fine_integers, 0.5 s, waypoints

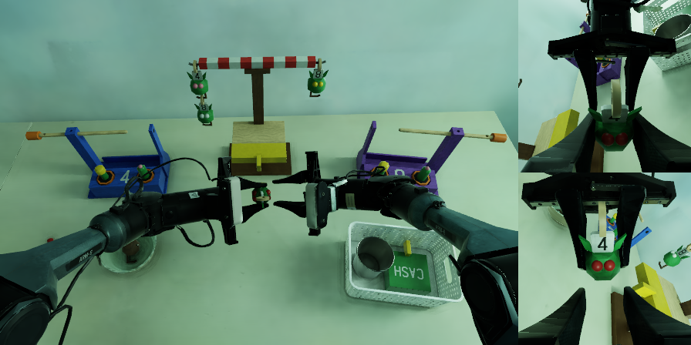R 372 -46 169, 26 89 -38, 78 4 63, 38. L 356 -4 184, 37 -85 -39, -78 -5 -62, 36. Camera 16 -12 766, 56 1 -83, 0 -100 -2
37172,-4638,16915,-12590,-20213,-15461,3797,35647,-399,18382,14171,-19881,15884,3571

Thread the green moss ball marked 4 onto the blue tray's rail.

37007,-4945,17059,-12614,-20261,-15423,3912,35647,-399,18382,14155,-19879,15901,2906
